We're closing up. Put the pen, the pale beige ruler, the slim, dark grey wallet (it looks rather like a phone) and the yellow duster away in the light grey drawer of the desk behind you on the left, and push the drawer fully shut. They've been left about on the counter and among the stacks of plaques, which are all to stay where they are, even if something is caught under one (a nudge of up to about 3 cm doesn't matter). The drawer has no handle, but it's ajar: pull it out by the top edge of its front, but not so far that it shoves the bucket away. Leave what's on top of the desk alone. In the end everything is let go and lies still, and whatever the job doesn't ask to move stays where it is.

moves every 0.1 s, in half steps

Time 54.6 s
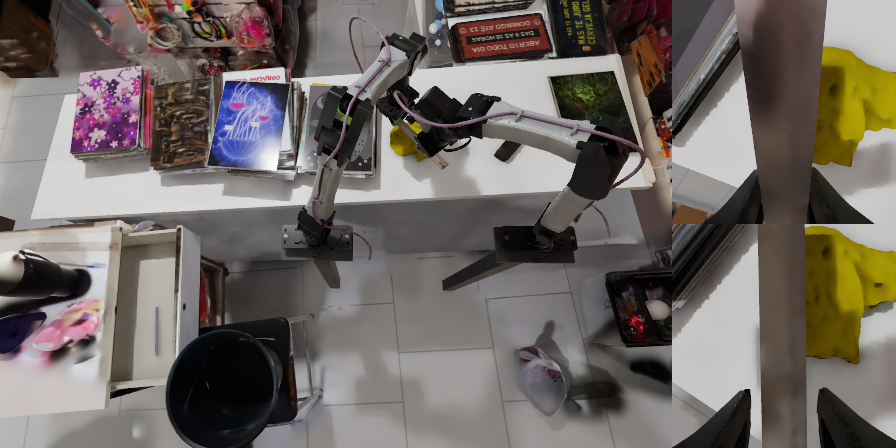C575 R545733367480594527578498563033 L529736386508599489578500563021

R500500500500500500522
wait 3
R520480491500504500500
R543462482500508500500
R555450475500510502500
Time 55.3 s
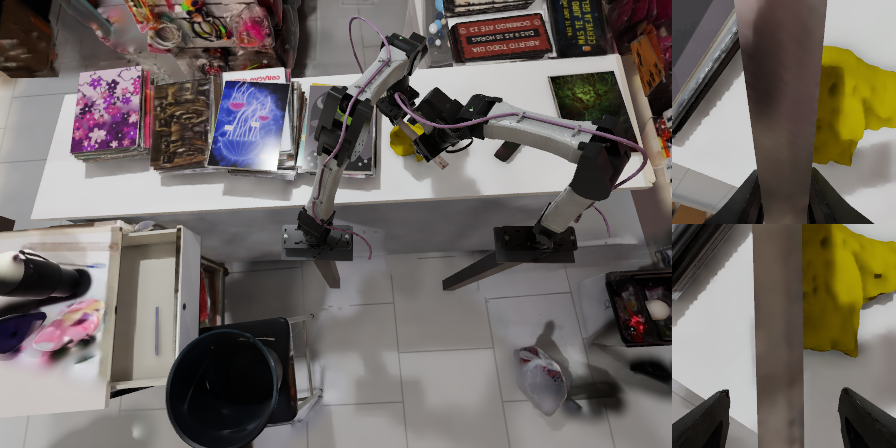C575 R548732365481595526578498563055 L529736386508599489578500563021

R573438480502516504500
R585438490502520504500
R580456494500520500500
R578468498500520498500
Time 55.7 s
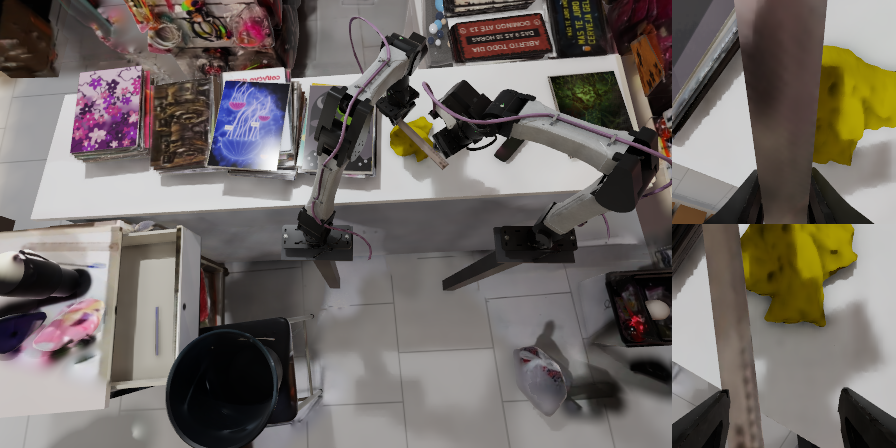C575 R558725364481594529582499557055 L529736386508599489578500563021

R574478498500520498500
R558482499500516498500 L472490501500502500490
R540482500502512500500 L444482501500504502490
R522484499502508500500 L418474502500506502490
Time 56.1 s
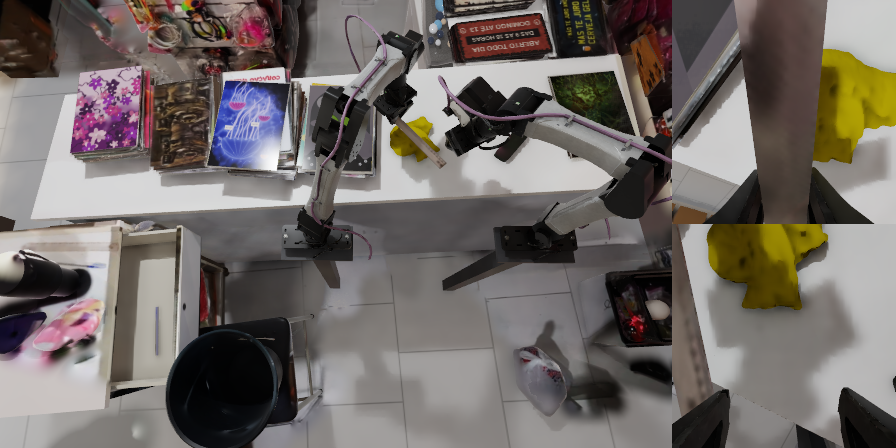C575 R566723364484594529586499551055 L525733387509599491578499562021

R518488499502506500500 L424482500498506504490
R516486501502506500500 L424490496496510506490
R514486501502506500500 L422494494496512506490
R512484501504504500500 L410492493494514508490
